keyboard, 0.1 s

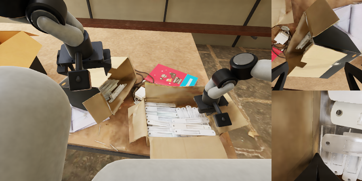R 304 473 332, 24 97 2, -97 24 -6, 0. L -137 256 324, -4 97 25, -99 0 -17, 89. Base. Camera 553, 0 71 70, 100 0 0

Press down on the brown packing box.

-
